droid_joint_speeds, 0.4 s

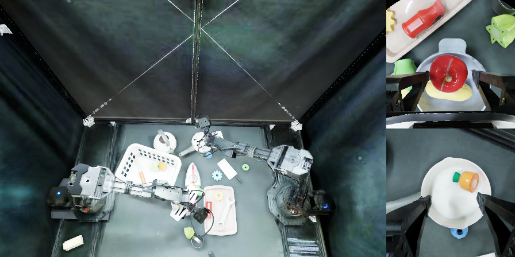R joints -30 21 9 -27 38 55, 298 -54 68, 44 21 -87, 41 -91 -1, 60. L joints -3 19 9 -3 49 33, -30 14 65, -6 -22 -97, -81 58 -8, 59. Camera -167 15 1137, 45 -1 -89, 1 -100 2

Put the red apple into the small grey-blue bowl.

[0.00, 0.00, 0.00, 0.00, 0.00, 0.00, 0.00, 0.08, -0.83, 0.69, -0.25, -0.30, -0.08, 0.00]
